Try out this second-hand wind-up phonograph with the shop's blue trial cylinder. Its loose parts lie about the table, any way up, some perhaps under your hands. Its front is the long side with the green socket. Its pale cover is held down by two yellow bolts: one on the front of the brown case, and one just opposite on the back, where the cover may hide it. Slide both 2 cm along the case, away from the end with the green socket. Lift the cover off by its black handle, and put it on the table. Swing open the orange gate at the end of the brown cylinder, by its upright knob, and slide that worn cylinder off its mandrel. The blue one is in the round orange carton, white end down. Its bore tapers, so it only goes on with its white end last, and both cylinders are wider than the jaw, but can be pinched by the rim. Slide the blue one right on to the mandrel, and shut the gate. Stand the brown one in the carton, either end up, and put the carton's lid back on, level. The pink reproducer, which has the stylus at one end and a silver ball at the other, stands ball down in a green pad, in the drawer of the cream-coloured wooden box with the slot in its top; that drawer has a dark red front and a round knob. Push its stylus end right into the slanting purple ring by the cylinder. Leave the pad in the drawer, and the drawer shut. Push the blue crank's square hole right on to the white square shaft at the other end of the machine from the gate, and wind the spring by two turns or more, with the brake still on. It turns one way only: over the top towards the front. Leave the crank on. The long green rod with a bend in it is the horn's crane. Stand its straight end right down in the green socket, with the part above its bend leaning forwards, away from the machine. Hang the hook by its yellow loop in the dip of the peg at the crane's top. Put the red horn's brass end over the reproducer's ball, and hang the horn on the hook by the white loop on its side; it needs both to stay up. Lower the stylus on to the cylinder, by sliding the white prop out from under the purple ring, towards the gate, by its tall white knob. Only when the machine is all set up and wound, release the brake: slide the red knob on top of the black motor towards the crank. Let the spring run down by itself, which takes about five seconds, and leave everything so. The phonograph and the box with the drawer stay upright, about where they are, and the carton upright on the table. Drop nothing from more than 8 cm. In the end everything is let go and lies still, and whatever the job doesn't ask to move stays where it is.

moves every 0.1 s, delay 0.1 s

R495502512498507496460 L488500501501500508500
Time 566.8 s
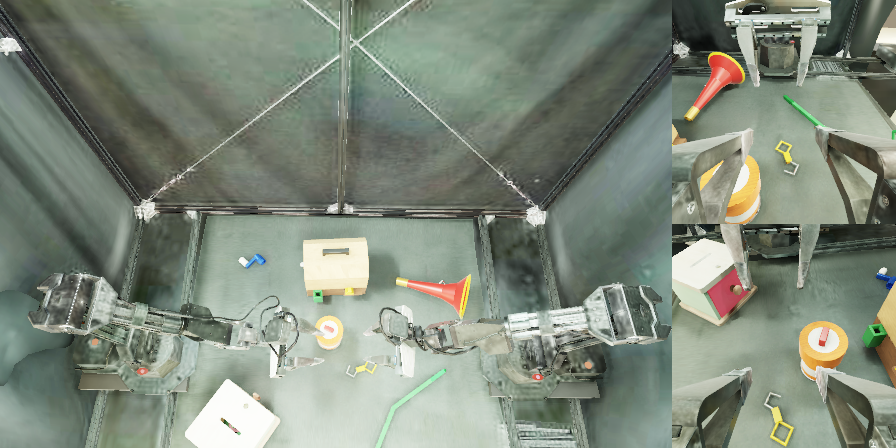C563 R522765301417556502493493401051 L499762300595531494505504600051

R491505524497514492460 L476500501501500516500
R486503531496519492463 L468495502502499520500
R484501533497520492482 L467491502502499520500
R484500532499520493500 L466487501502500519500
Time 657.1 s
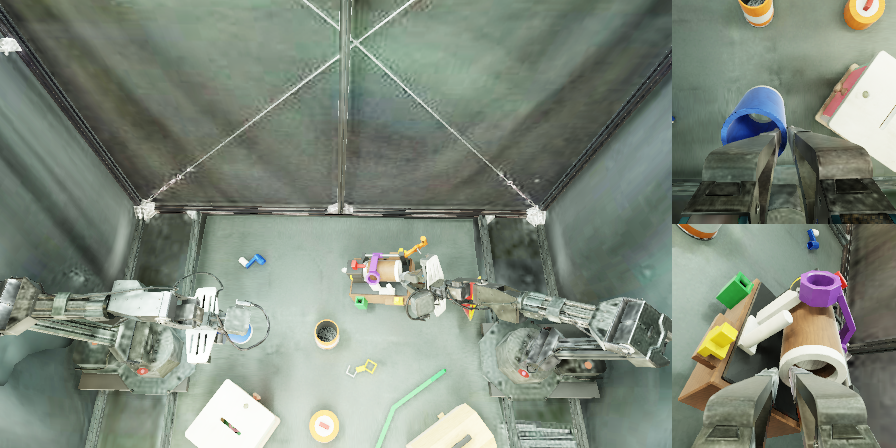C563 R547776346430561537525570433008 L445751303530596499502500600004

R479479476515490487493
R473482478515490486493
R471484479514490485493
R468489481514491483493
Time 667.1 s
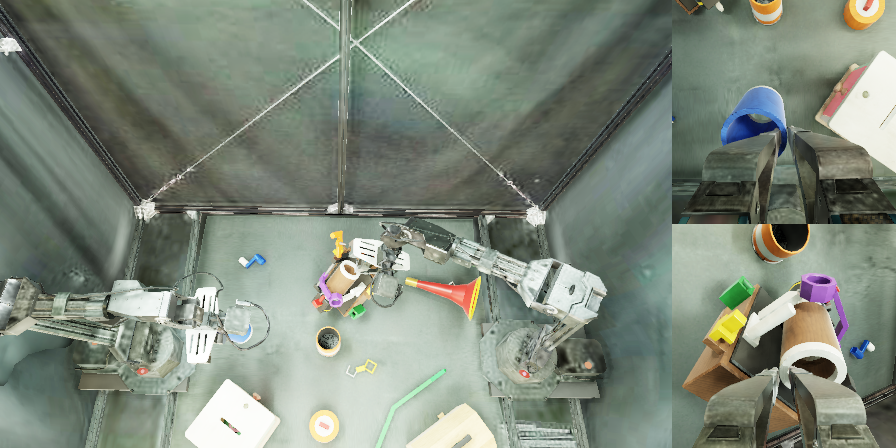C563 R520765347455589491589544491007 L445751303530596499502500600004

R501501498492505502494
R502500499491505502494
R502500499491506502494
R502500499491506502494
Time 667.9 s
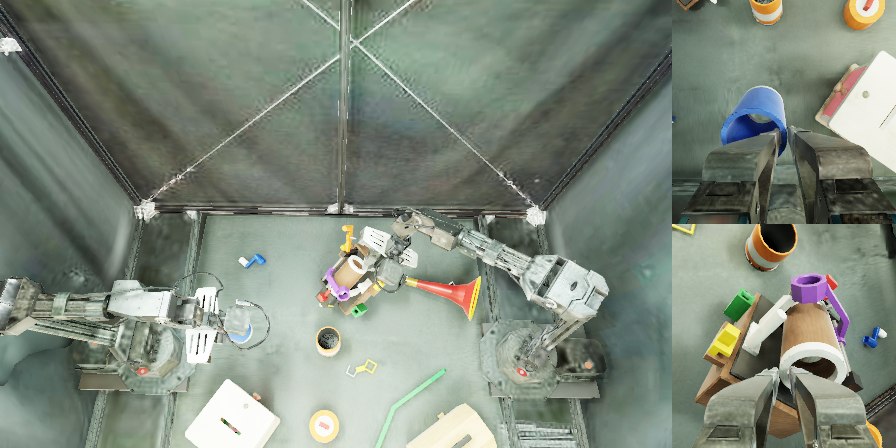C563 R524766350451585482585543469007 L445751303530596499502500600004

R498499498494503502494
R496499497497501502494
R495499496
R495498496
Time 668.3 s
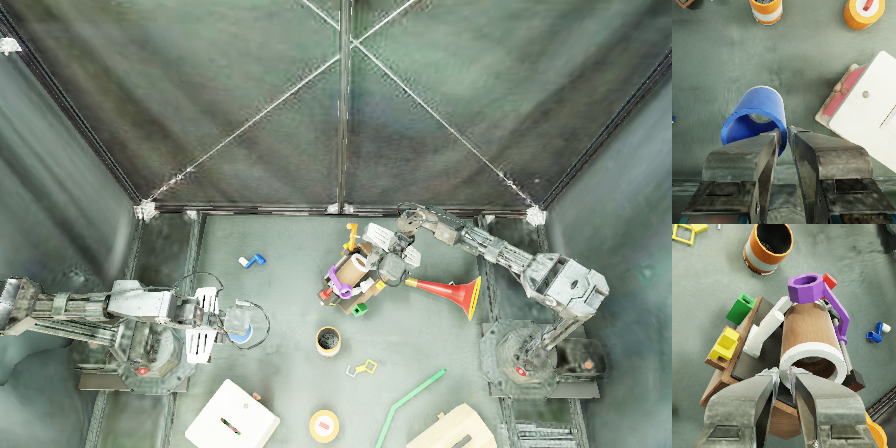C563 R526766351449584479583541463007 L445751303530596499502500600004

R494498495
R494498496
R494498496
R495498495
R495498496
R496499497
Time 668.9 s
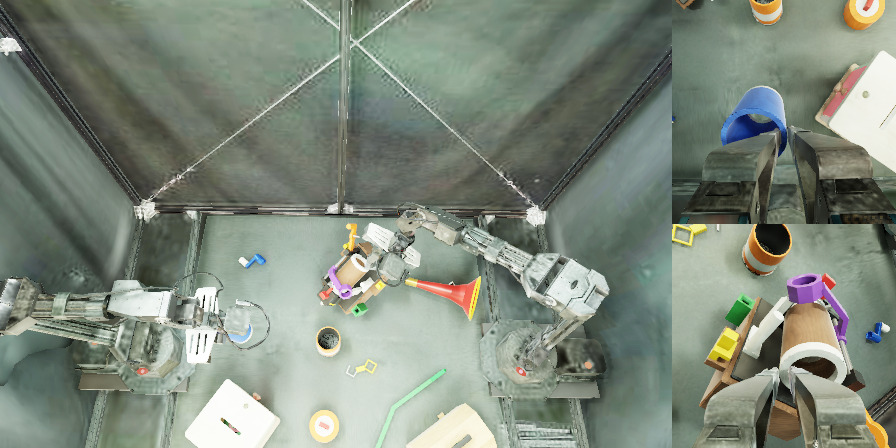C563 R525766350449583479583541463007 L445751303530596499502500600004

R498499498
hold
R499499499
R499499499
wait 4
R501501501497501501494
R504502502495502501494
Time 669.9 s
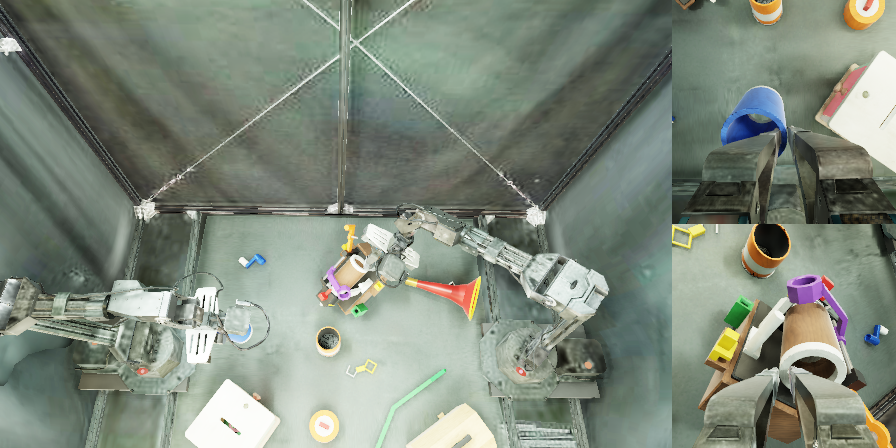C563 R525766350448583478583542463007 L445751303530596499502500600004

R507503504494503501494
R510504506493504502494
R511505507492504502494
R511506506492504501494
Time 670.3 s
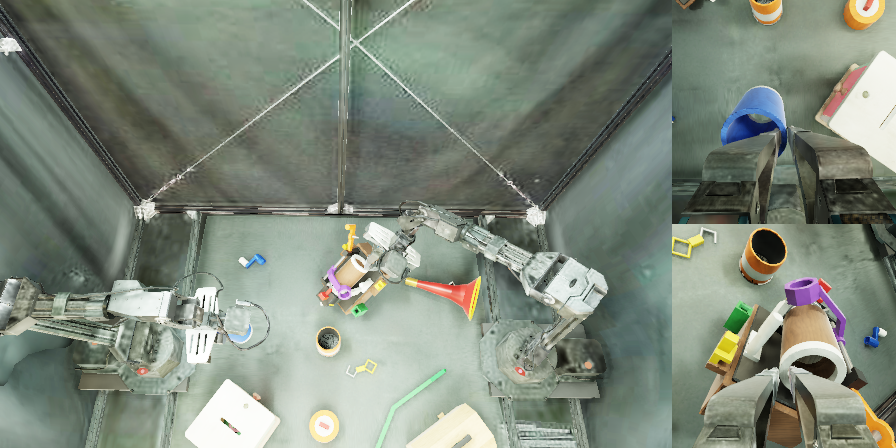C563 R526766350445580474581542459007 L445751303530596499502500600004

R510506506492504501494
R510506506492504501494
R510506506492505501494
R511506506492505501494
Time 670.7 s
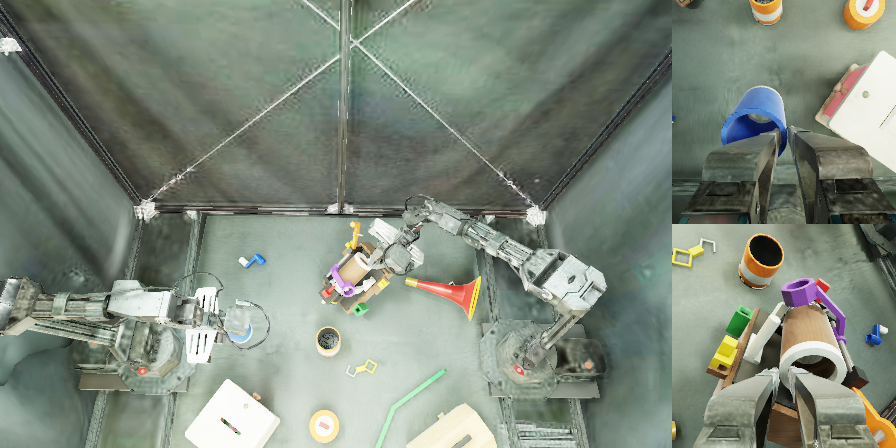C563 R528767351442576469578540452007 L445751303530596499502500600004

R511506506492504501494
R511506506492504501494
R511506505491504501494
R511507505491504501494
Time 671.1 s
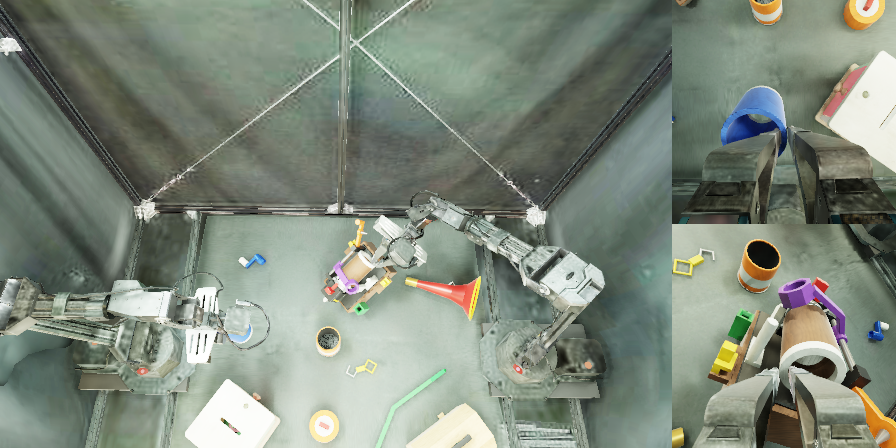C563 R530768353440572465576538446007 L445751303530596499502500600004

R511506505492503501494
R510506505492503501494
R510506505492503501494
R510505504492503501494
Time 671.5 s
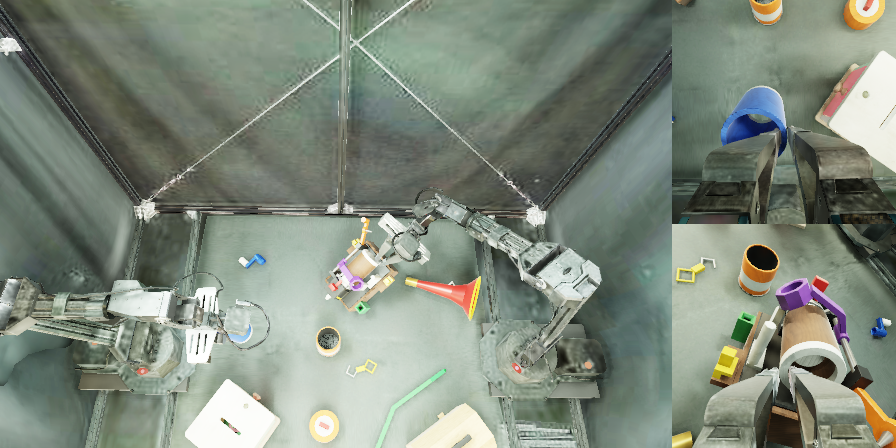C563 R532770354437567461573534441007 L445751303530596499502500600004

R510506504492503501494
R510506504492503501494
R510507504492503501494
R510507504493503502494
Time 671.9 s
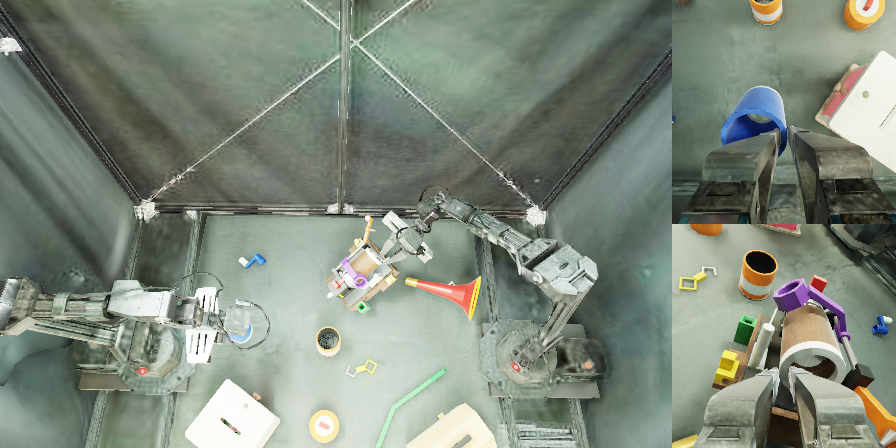C563 R534771356435563457571531437007 L445751303530596499502500600004

R510507504493502502494
R510507504493502501494
R510507504492502501494
R510508504493502502494
